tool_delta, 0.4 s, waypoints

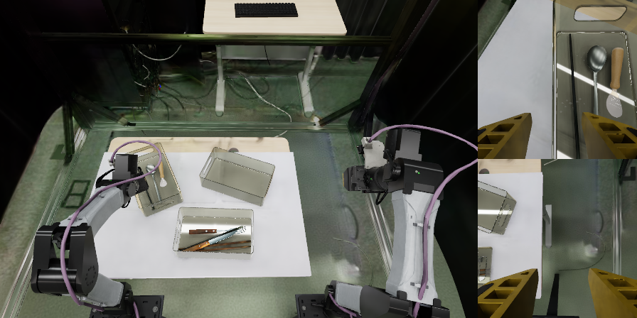R 344 640 383, -1 87 49, 100 0 2, 46. L -354 852 481, -26 80 54, 89 -1 45, 47. Camera 959, 2 82 57, 100 -3 0

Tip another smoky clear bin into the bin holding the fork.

R502500501500500500501 L500500500500500500499
